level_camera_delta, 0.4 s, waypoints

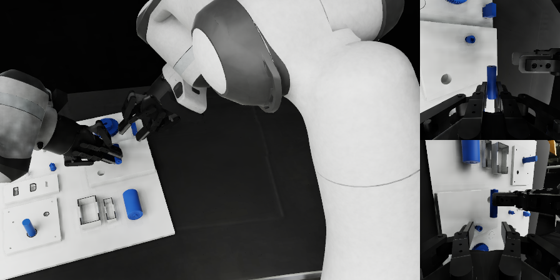R -169 752 709, -67 72 -19, -69 -69 -21, 40. L -213 772 655, 68 71 19, 68 -71 18, 13. Camera 858, 0 74 67, 100 0 0

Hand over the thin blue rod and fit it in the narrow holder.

R570470510498501502501 L500505480494498521487
